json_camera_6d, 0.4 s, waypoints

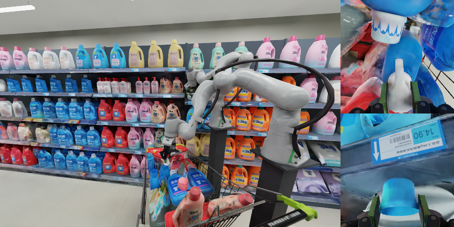R 285 -199 1403, 25 67 70, -90 -10 42, 53. L -23 357 889, -10 96 25, -85 5 -53, 31. Camera 1394, 0 -97 -23
{"right": {"position": [0.285, -0.199, 1.403], "rotation": [-0.346, 0.738, -0.579, -0.904, -0.098, 0.416], "gripper": 0.053}, "left": {"position": [-0.023, 0.357, 0.889], "rotation": [0.518, 0.266, -0.813, -0.849, 0.046, -0.526], "gripper": 0.031}}

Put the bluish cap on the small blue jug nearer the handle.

{"right": {"position": [0.247, -0.202, 1.338], "rotation": [-0.347, 0.716, -0.605, -0.903, -0.080, 0.423], "gripper": 0.014}, "left": {"position": [-0.028, 0.380, 0.894], "rotation": [0.517, 0.263, -0.814, -0.849, 0.038, -0.527], "gripper": 0.000}}
